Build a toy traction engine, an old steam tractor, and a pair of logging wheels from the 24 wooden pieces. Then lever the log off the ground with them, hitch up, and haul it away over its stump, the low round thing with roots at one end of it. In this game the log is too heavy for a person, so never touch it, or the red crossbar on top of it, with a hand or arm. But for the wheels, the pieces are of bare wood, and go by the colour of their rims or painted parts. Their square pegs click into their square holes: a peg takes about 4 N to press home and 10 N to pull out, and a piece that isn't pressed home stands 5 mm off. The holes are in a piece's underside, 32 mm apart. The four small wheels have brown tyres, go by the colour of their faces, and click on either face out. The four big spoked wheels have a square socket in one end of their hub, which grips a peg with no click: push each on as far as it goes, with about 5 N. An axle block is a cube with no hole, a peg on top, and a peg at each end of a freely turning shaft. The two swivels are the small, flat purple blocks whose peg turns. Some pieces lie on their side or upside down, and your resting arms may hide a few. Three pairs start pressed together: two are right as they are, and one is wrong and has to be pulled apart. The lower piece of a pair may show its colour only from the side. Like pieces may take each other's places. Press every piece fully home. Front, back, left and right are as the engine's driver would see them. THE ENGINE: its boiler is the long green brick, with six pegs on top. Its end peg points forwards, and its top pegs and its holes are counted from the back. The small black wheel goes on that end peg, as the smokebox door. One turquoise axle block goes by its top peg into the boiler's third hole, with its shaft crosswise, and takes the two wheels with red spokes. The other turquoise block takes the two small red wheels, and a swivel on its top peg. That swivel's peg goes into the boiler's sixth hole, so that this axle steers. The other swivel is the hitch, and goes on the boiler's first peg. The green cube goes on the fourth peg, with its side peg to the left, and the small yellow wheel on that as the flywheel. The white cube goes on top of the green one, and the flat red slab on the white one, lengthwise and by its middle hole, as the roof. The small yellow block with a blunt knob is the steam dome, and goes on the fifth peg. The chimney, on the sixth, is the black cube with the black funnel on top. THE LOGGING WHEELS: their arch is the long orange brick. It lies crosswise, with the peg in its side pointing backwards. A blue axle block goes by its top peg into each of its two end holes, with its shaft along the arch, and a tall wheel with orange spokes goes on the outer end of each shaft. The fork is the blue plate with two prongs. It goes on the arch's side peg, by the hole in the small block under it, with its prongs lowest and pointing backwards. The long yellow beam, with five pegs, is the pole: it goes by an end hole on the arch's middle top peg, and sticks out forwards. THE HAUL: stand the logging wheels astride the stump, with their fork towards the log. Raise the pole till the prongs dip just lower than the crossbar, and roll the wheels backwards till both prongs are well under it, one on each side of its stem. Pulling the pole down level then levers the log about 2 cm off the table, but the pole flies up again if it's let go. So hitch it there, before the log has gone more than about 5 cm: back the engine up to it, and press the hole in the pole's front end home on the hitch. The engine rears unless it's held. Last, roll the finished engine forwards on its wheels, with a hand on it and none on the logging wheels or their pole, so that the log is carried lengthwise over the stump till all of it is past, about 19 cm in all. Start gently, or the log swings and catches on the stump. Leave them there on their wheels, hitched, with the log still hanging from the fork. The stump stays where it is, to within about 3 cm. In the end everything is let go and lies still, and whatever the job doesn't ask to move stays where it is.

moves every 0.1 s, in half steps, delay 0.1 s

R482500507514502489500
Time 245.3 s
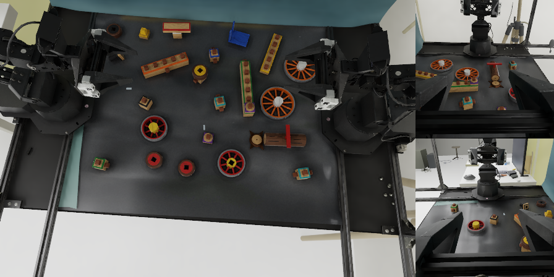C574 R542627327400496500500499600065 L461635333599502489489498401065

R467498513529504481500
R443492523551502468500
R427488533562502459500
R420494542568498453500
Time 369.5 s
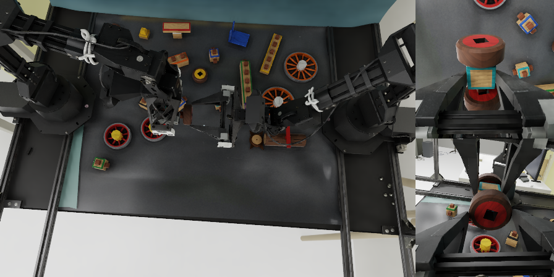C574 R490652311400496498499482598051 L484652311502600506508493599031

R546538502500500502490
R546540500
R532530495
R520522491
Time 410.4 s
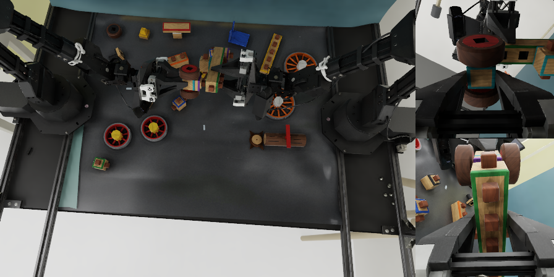C574 R502659344401509510498413550031 L491648337600497492508548587031

R494502502
R492500500
R492500502
R494500502
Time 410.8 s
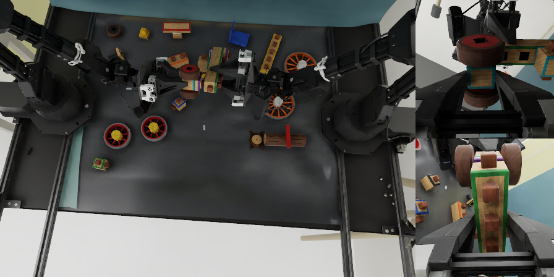C574 R501659344401509510498413550031 L491648337600497492508548587031

hold
hold
hold
R494500502
R488498503
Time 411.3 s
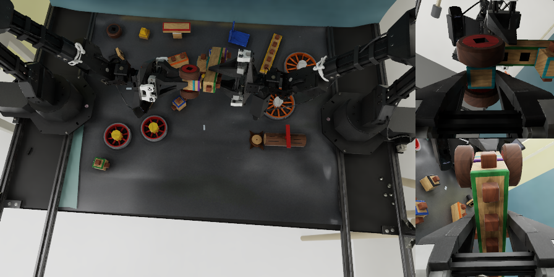C574 R501659344401509510498413550031 L491648337600497492509548587031

R484500503
R482498503
R488498501
R490498500
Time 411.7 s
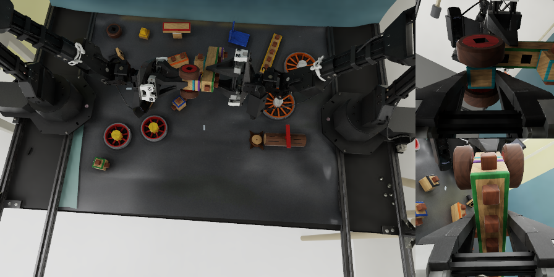C574 R499659344401509511497414550031 L491648337600497492508548587031

R492496498
R492496498
R506496496
R518494495
R518494495
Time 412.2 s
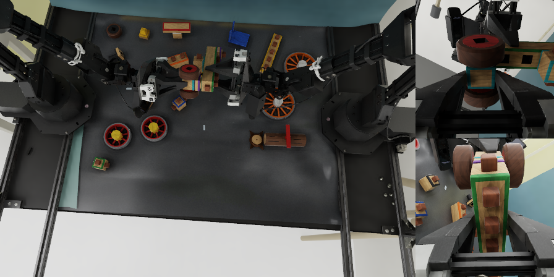C574 R499659345401509511498414550031 L491648337600497492508548587031

R516494495
R514500495
R512498495
R512498495
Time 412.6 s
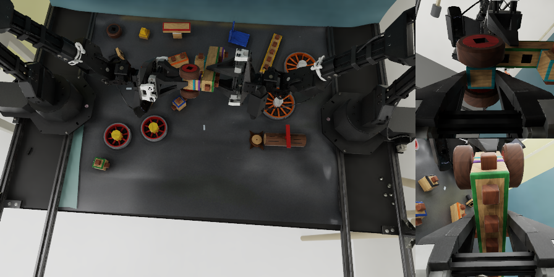C574 R500659344401509511498414550031 L491647337600497492508548587031

R508498496
R506498498
R504498498
hold
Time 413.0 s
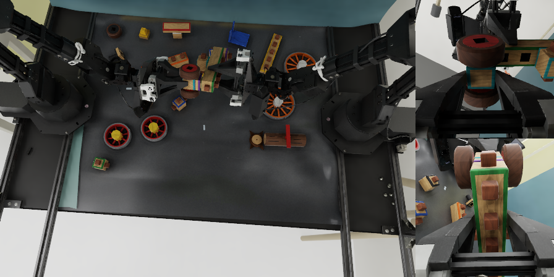C574 R500659344401508510498414550031 L491647337600497492509548587031

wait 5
R498500500 L498504498
R492500500 L498504500
R494502502 L498504498500502500514
R494502500 L498504500500500500513
R494502502 L498502500500500500511
R494502502 L498502502
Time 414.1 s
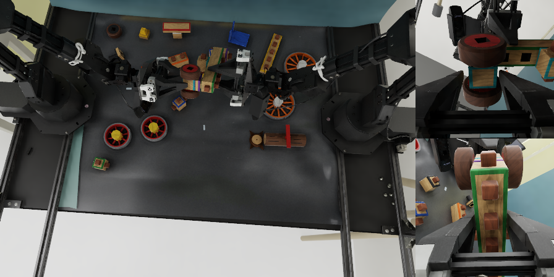C574 R500659344401509510497413550031 L491647336600496492509548587042

R494500502
R494500502
R494500502
R496500502
hold
L478502505
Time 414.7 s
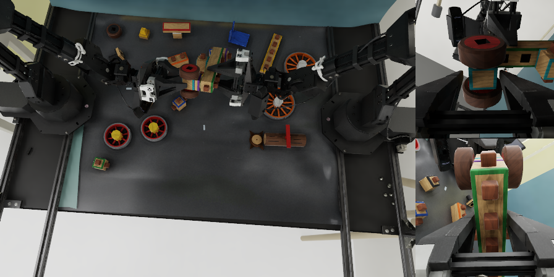C574 R500659344401509510498414550031 L491648336600497492509548587042

L458502508
L448500508
L448498510
L443488517500496502523
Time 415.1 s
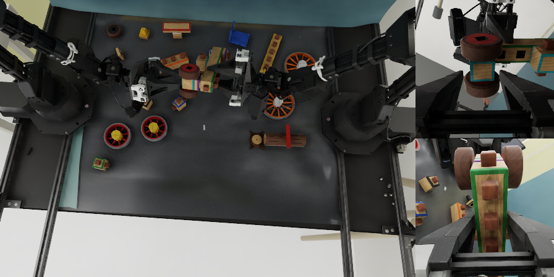C574 R500659344401509510498414550031 L483649337600497491509547588042

L435478525500494504523
L449498570505476520514
L465526612508460536500
L482546639506450546500
